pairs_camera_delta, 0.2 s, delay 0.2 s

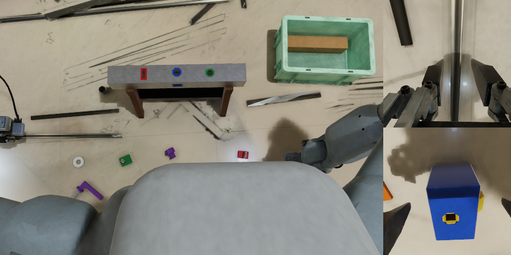R 435 128 1145, 24 15 96, -4 -99 16, 101. L -653 25 1145, 0 16 99, 2 99 -16, 31. Camera 1196, 0 -16 -99

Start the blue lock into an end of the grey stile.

R: position x=+5 y=+3 z=+11 rotation rx=-0.2 ry=+0.2 rz=-0.2 grip=-4 | L: position x=+0 y=+0 z=+0 rotation rx=+0.1 ry=+0.0 rz=+0.0 grip=+1
